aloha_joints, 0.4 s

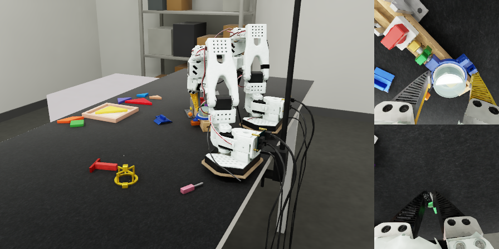R joints 55 15 -6 81 -39, 121 -312 74, 2 0 -100, -15 -99 0, 0. L joints 48 28 -16 73 -132, 138 -88 49, 7 -7 -100, -99 14 -8, 41. Camera -224 738 340, 42 -84 -35, -89 -45 0
[0.835, 0.486, -0.285, 1.278, -2.297, 0.38, 0.967, 0.259, -0.107, 1.409, -0.682, 0.00]

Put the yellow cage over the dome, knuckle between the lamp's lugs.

[0.730, 0.397, -0.326, 1.399, -2.249, 0.21, 0.967, 0.259, -0.107, 1.409, -0.682, 0.00]
